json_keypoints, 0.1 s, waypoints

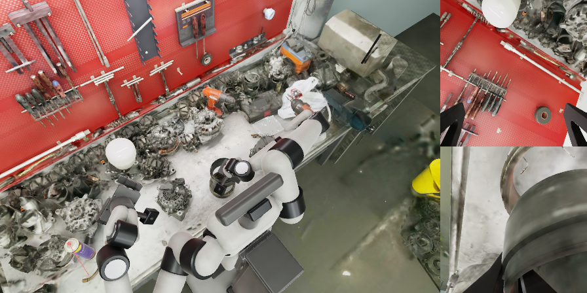R 226 -178 112, 1 -27 -96, 94 32 -8, 11. L 279 253 454, 79 -1 -62, -32 85 -42, 89. Camera -135 204 1232, 40 -32 -86, -60 -80 2
{"right": {"points": [224.8, -144.7, 227.5, 211.2, -182.4, 113.4, 240.0, -172.7, 110.9]}, "left": {"points": [185.2, 254.0, 528.0, 261.9, 299.4, 430.8, 297.1, 206.6, 476.8]}}

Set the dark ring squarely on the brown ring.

{"right": {"points": [208.4, -136.1, 234.2, 209.6, -170.6, 118.8, 227.8, -162.4, 118.2]}}
